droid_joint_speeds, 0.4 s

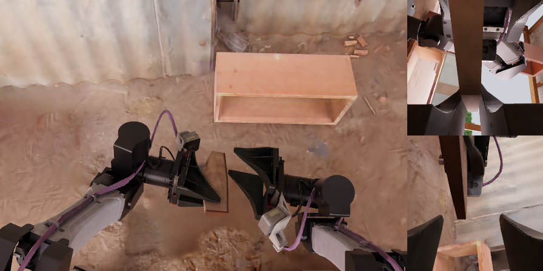R joints 0 77 11 79 -80 -59, 249 -69 197, 17 98 4, 31 -9 95, 70. L joints -21 82 32 29 80 -90, 174 -20 214, -20 -98 -6, 34 -13 93, 13. Camera -1 6 864, 43 -1 -90, 0 -100 1

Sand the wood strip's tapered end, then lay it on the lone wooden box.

[0.02, 0.00, -0.01, 0.02, 0.01, 0.00, 0.19, 0.00, -0.01, 0.01, -0.09, -0.01, 0.05, 1.00]
